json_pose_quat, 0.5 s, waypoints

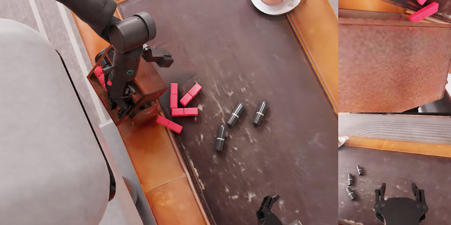R 369 -217 157, 81 14 -57, 16 -99 -2, 72. L 113 175 127, -38 -30 -88, 24 -94 22, 25. Camera 141 -73 1124, 9 19 -98, 91 -42 0
{"right": {"position": [0.369, -0.217, 0.157], "rotation": [0.045, -0.883, -0.068, -0.462], "gripper": 0.072}, "left": {"position": [0.113, 0.175, 0.127], "rotation": [0.136, 0.964, 0.096, -0.210], "gripper": 0.025}}

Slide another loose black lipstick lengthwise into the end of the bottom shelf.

{"left": {"position": [0.125, 0.091, 0.199], "rotation": [0.141, 0.981, 0.076, -0.107], "gripper": 0.031}}
